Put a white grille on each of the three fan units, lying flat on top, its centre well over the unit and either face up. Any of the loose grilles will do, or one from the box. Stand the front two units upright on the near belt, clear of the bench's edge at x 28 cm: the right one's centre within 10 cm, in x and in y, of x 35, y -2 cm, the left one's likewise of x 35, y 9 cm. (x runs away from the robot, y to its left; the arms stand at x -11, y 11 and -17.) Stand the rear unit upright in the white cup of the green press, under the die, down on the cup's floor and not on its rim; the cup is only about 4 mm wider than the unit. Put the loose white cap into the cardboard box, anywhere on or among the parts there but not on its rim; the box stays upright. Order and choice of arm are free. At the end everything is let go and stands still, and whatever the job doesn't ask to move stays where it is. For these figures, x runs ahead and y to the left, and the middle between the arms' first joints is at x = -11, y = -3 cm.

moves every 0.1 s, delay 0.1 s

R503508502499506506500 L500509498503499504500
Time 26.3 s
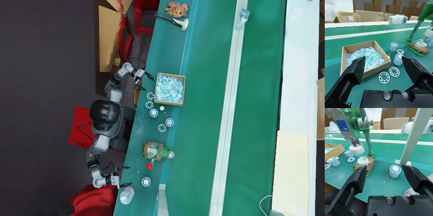C579 R457817215595528516515506401080e395823244 L484818351580526445445493417080e417826349

R507516504499512512500 L499517495505499508500
R509522507498516518500 L499535491511498514490
R509523507498518519500 L499546487515498518490e482491499
R507520506499515517500 L499555487515499516490e482493494
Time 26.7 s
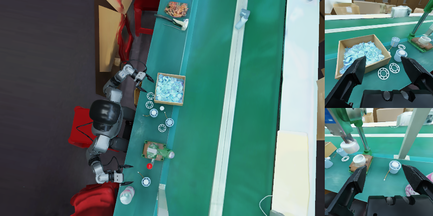C579 R460823216590543500497506400080e395822244 L484828349576542451449493414071e414825348

R505516505500511513500 L499556486514501512495
R507515508501508511500 L501553490509501506500
R510515507501510510500 L500552492506501504500
R511517504501511511500 L500541495503501502500
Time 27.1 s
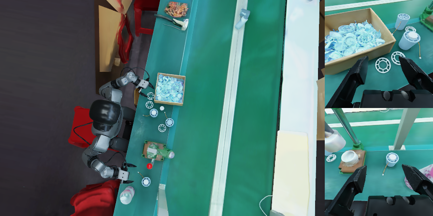C579 R462828215581557485480503402080e394819240 L483847345571556457449497414067e410824345

R511518502501512511500 L499531495
R510522495502513511500 L500515497
R509525491503514511500 L501506498
R519528478502518507500
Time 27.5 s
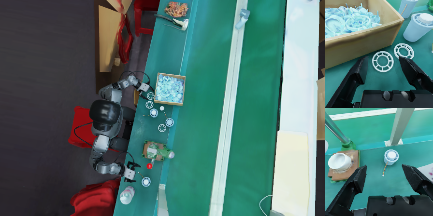C579 R467834214571565473464501407080e404823235 L483855344570558457449498414067e409825342

R526530469502521505500
R524527466501520504500e521503495
R518521471500516503500e512498492
R510511484499508501500
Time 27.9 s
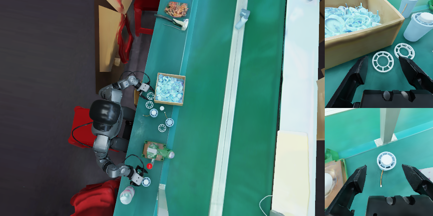C579 R474843204561569461445501416080e412825234 L483855344570557457449498414067e410825342

R506504493499504499500
R503498497
R502497498
R502497499
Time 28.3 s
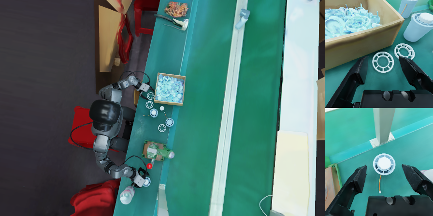C579 R475845202559569459442500418080e412824233 L483855344570557457449498414067e410825342

R502497499
R502497499
R502497499
R502498499
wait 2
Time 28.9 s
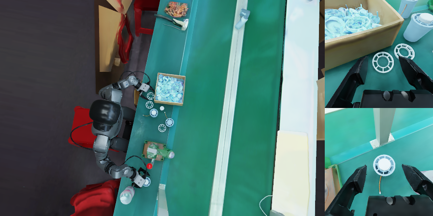C579 R476844202559569458442500418080e412824233 L483855344570557457449498414067e410825342

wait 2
R503508497 L499505500
R507517493 L499511500
R506522492 L499515500
R504522495 L499515500
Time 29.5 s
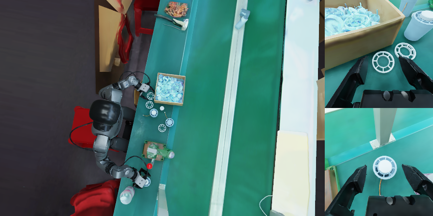C579 R478848201560569459443501418080e412824233 L483857344570557457448499414067e410826341

R501513498500500500488 L499509500500500500494
R500506499500500500488 L499505500500500500494
R499502500500500500468 L498503500500499501477
R499501499500501501474 L498503501500499502480
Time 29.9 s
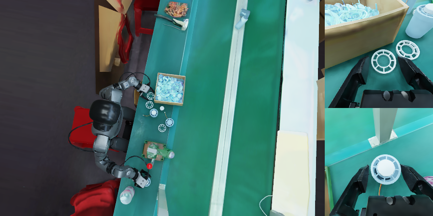C579 R478851200560569459443500418059e411824233 L484859344570556456447500415055e410826341

R499501499500501501485 L498503502500498502488
R499501500500501500491 L498503502500499502491
R496490504500500500491 L498490502500499501491
R493480508500498500491 L498477501500499501491
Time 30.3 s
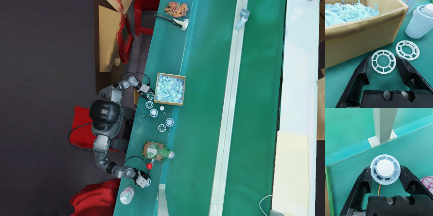C579 R478851200559569458442499418053e411823233 L483859344570557457448499414052e410826342

R492477516501491500490 L498453501
R493482522501484499490 L501436499
R491489529500474500490 L502442493499507499490
R492493535500467499490 L501456488498513500490
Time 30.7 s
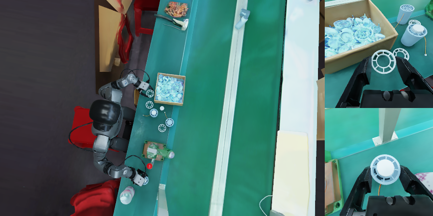C579 R474846206564570468456499410053e406820231 L483842345569558458448501415052e411823347

R493494540500462498490 L502476480498524500490
R494495541501461497490 L502488475498532500490
R493494543501459497490 L503496470498539499490
R491494544500459497490 L503499468498542500490
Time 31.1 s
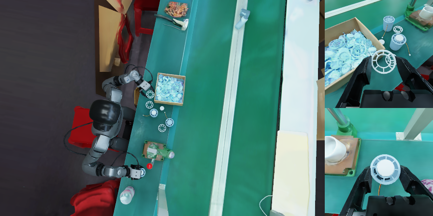C579 R470845220571570501500501400053e395809227 L484836337551559437422500437052e418820357

R484495551500459497490 L502499470498540500490e534484527
R477496557500459497490 L501500474498537500490e534481525
R480496563500459497490 L499499480497527500490
R486496565500458497490 L501497485496518500490
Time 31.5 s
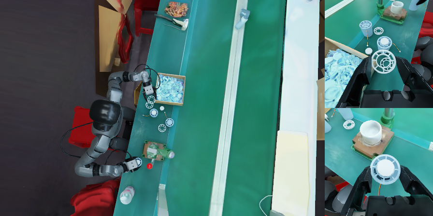C579 R463844238563569535547501412053e392802224 L485837329519559422403499476052e428816364

R496497565500458498490 L500497492498510500490
R501500563500459500490 L501496496499505499490e505487509
R503502562501462501490 L501496499e501485510
R500507561500464504490 L502494499
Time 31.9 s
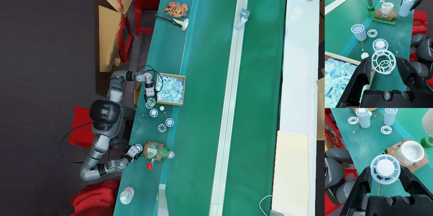C579 R466842260543567561584496446053e404803219 L484838327511560421401497484052e432814366

R501510564500470505490 L504493498497500498490
R503512565499475506490 L503494499
R503514558499483507490 L503496500e501490506
R504514548497488506490 L502497501e500488506
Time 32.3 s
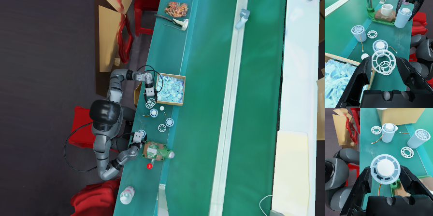C579 R470842284519566573597497477053e426812220 L485836326512558419401498484052e432812368

R503518532497494504490 L501498500
R504521521498498502490
R503523509
R504519506
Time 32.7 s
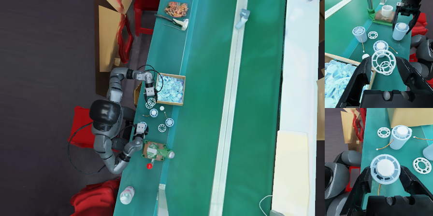C579 R471849293512568572598502482053e436817226 L485836326512557419401499484052e432810369

R503512503
R502504503 Le500493503
R502501502500500499524 Le500493503
R501500502500500500524
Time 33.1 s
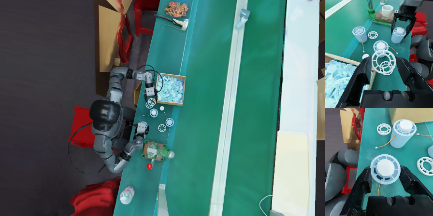C579 R471852293512568572598501482059e435818227 L485836326512558419401499484052e432809369

R501499502500500500517
R502499502
R502499501
R502499501
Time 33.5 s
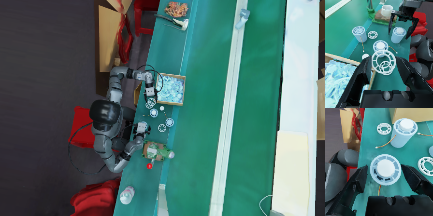C579 R471852293512568572598501482075e435818227 L485836326512557419401499484052e432808370

hold
hold
hold
hold
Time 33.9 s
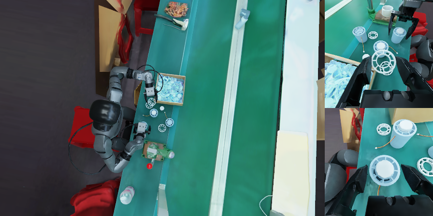C579 R471852293512568572598501483075e437818227 L485836326512557419401499484052e433808369

R504486499 L502501489
R507472499500501500500 L504502478
R517466498501510500500 L506504466
R525470497502518501500 L506506462
R539482495503530500495 L505513467
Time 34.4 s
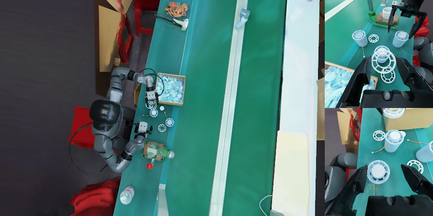C579 R477842293520568571596500473075e440818230 L488836317513557419401500484052e436810369

R547492491502537500495 L502519475
R550502490502539500494 L501523485
R549509486500539500500 L501522491
R543526486499531500500 L501514496
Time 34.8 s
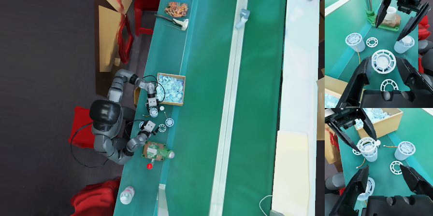C579 R493840292548564559577502436069e441824240 L488843310512557419401497484052e440813367

R536540488499523500500 L501506498
R525541491498512499500 L501501499500501498525
R515533499499504498500 L501500498500501498525
R507518501 L501500498500500499518
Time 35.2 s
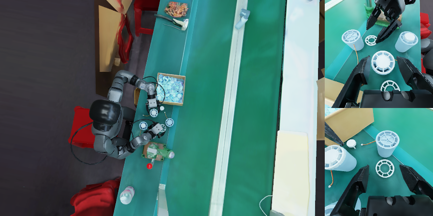C579 R503853289559565547562501421068e439827246 L488844310512557419401498484072e440814366

R502508501
R499502502 L500504500505503500500
R499500502 L499509501510507501500
R499500502 L498517503516511502500
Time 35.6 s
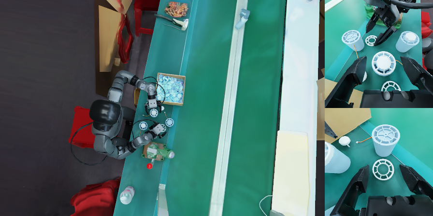C579 R503855289560565547561500421068e439827246 L489845309510560421401500487075e442813366

R499500502 L496523504520513503500
R499500502 L496522505517510502500
L496518505514507502500
L497511504508503502500
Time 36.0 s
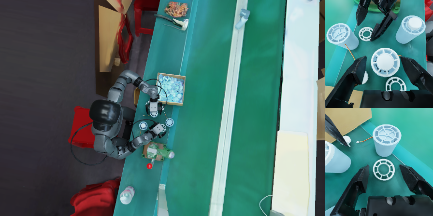C579 R503855289560565547562500422068e439827246 L488851310499574433400499500075e448812365

L499505504504501501500
L500503503
L501501503
L501500502
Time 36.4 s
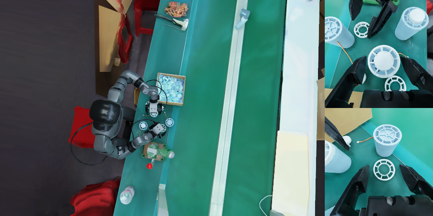C579 R503855289559565547562500422068e439827246 L488852310498576435400498501075e449811365

hold
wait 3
R500504500 L501500501500500500491
R501508499 L501500501500500500491
R501511499 L501500501500500500471
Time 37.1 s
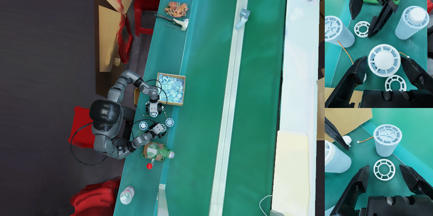C579 R503856289560565548562500422068e438827246 L488852311498576435400498501068e449811365

R500512498 L501499500500500499475
R500508499500500500493 L500500500500500499485
R500504500500500500493 L500500500500500500491
R499503498500500501477 L502488499500500500491
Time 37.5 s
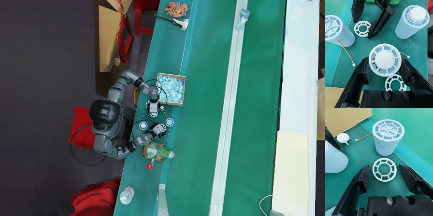C579 R504858289560564548563500422062e438827245 L488852311498576436400499501053e450811365

R499503498499500502480 L505476499500500500491
R499503498499500502488 L514459497500496500490
R499503498499501502492 L521450494499493501490
R499494498500501501492 L536457493499482502490
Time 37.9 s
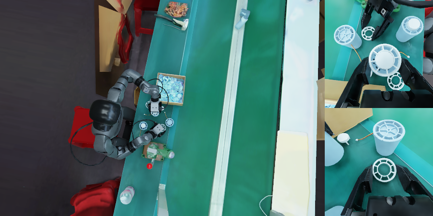C579 R503858289560564548563500422051e438827245 L493840310502577436400502498053e455808364

R499485498500501501492 L546470494499474503490
R500468499 L558487494499464504490
R502454501 L564498494499460505490
R501456502 L568503495500457504490
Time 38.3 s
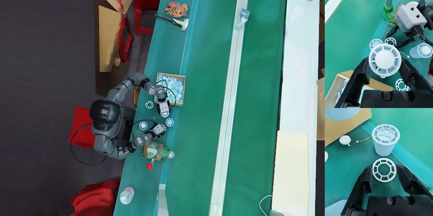C579 R504850288560565547562499422051e440826245 L512831305523575438407500465053e467806356

R498465502 L571504499502456503490
R499480502 L567505501503459503490
R500489502 L562506502503462503490
R501495502 L550518503503471502490
